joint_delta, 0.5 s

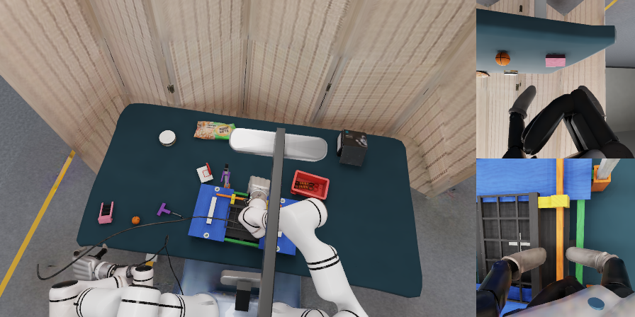R joints 120 -88 -4 -87 59 51 -37, 420 4 121, -15 24 -96, 98 -8 -17, 21, tips 14 96 116, 4 119 150, -8 77 94, -25 82 78, -43 75 77. L joints 0 -89 -23 -109 8 112 -6, 172 550 88, 88 20 -43, -22 98 0, 59, tips 24 87 128, 44 136 145, 34 76 79, 51 74 70, 61 80 51. Camera 14 26 1205, 46 3 -89, 10 -99 2

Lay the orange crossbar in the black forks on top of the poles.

R492478498515487501511499t500500500i500500500 L500500500500500500500506t500500500i500499500
